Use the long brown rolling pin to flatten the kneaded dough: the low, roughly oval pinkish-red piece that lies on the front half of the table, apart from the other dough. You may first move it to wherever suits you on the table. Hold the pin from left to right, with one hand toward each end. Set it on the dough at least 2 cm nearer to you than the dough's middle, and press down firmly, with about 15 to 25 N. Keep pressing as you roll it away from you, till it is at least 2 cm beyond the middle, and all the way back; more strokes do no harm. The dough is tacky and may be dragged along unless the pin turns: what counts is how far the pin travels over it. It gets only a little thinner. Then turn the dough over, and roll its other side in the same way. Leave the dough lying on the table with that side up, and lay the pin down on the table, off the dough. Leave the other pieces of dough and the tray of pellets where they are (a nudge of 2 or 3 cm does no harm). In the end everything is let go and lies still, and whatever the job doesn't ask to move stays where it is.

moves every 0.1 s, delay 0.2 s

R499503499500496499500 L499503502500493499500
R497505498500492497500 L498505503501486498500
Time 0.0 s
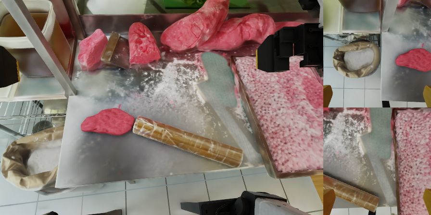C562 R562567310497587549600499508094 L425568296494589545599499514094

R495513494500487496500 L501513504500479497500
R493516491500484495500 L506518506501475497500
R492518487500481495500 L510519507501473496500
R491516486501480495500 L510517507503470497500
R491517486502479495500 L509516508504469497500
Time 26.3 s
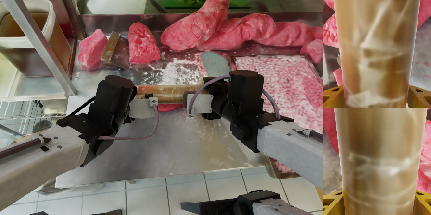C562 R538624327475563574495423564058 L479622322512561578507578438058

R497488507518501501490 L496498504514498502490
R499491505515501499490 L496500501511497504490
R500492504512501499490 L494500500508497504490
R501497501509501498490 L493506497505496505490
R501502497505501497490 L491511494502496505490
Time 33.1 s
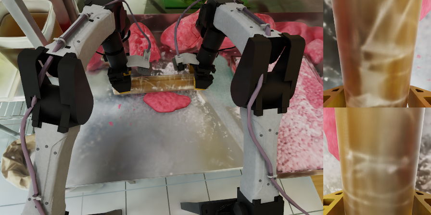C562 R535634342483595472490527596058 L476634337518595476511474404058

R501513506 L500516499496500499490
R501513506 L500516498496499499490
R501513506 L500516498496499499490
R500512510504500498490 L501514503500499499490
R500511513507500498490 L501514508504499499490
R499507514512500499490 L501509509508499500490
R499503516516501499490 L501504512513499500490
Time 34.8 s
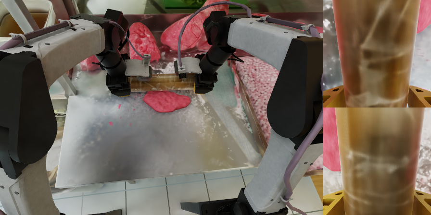C562 R535631341479597511491487599058 L476630337516597516509515402058

R500457515535501501490 L500461508532496502490
R500459514535501501490 L500463508532496502490
R500457515536501501490 L500462508533496502490
R500454516538501501490 L500459510534496502490
R500451518539502502490 L499456512535496502490
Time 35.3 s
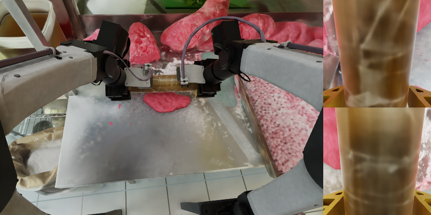C562 R535628337477590536492462592058 L476627333514590540509539409058

R499449518540502502490 L499454513536496502490
R499448519540501502490 L498453513536496502490
R498446519541501502490 L498452512537496502490
R498445519541501502490 L498450512537496502490
R498443518542501502490 L498449511538496501490
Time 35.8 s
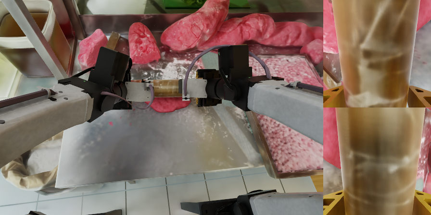C562 R536628333475578557493440580058 L477626329513578561507561421058

R499446516540501502490 L498452510536496501490
R499449514538501502490 L498456508534496501490
R499456512533501502490 L498463505529496501490
R499462509529501502490 L498470503525496501490
R499468508524501501490 L498475502520496501490
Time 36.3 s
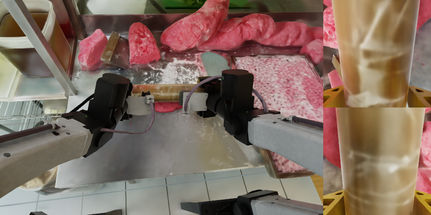C562 R536629329474563573495424565058 L477627325512563577506577436058

R500474507521501501490 L497481501517497501490
R501480506517502500490 L497487501513497502490
R502486504514502499490 L497493500510497503490
R502489503511502498490 L497495499508497503490
R503493500508502498490 L494500496505497504490
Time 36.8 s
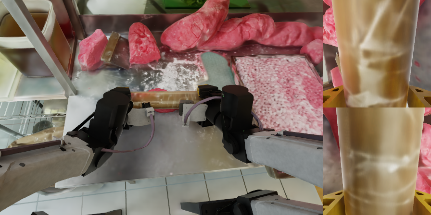C562 R536632325473557577495419558058 L478630321511556582505582443058

R503499497506502497490 L493505493503497505490
R504505494503501497490 L492511491501497506490
R504510491501501497490 L491516488499497506490
R505514488499501496490 L490520485496497507490
R505514488498502496490 L490520486495497507490
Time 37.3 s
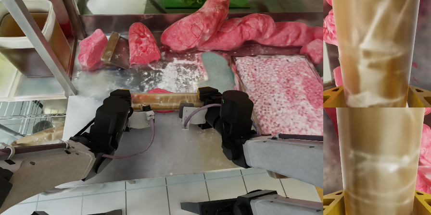C562 R536632325473553580496416554058 L478631320511552584505585447058

R505517486496502496490 L489523484493497508490
R505521484494502496490 L489526482492497508490
R506523482493502495490 L488528481491498508490
R506524481492502495490 L488530480490498508490
R506527480490502495490 L488531479489498508490
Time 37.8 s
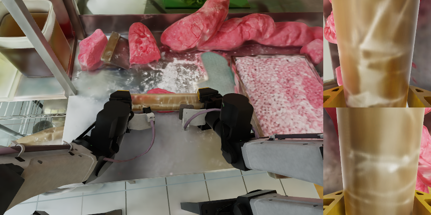C562 R536633324472551582496414552058 L478631320511550586505586449058

R507529479489502495490 L488534477488498509490
R507532477488501495490 L487536476487498509490
R507532477487501494490 L487536476486498509490
R507532477487501495490 L487535477486498509490
R507531477487502495490 L487535477486498509490
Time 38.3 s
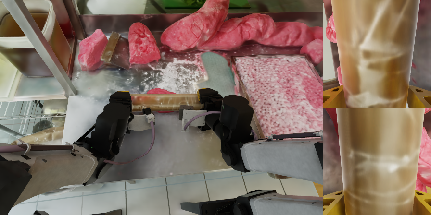C562 R536633324472549583496413550058 L478632320510548587505587451058

R507531477487502495490 L487535477486498509490
R507531477487502495490 L487535477486498509490
R507531477487502494490 L488535477486498509490
R507531477487502494490 L487535477486498509490
R507531477487502495490 L487535477486498509490
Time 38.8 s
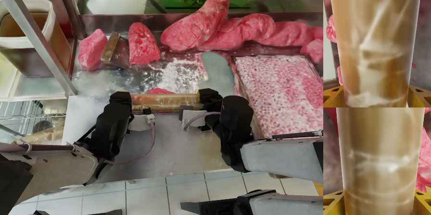C562 R536633324472549583496413550058 L478632320510548587505587451058

R507531477487501495490 L487535477486498509490
R507531477487501495490 L487535476486498509490
R507531476487501494490 L487536475486499509490
R507532474487502495490 L487537473485499509490
R507532473486502495490 L487537471485499509490
R507532472486502495490 L486538469485499509490
R508532470486502495490 L486539467484499509490
